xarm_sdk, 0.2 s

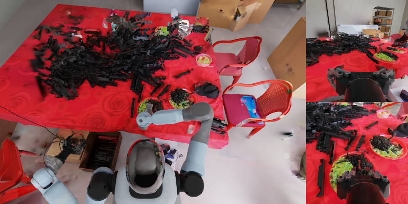R 558 -43 152, 68 -21 -71, -30 -96 0, 29. L 298 447 213, 89 -37 -27, -38 -92 0, 104. Camera -90 -8 1246, 55 -2 -84, 0 -100 3
right.set_servo_cartesian([557.8, -42.7, 152.3, 179.8, -45.0, -17.1])
right.set_gripper_position(239)
left.set_servo_cartesian([298.3, 446.8, 213.3, -179.4, -74.2, -23.1])
left.set_gripper_position(850)

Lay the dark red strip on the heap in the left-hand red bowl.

finish()
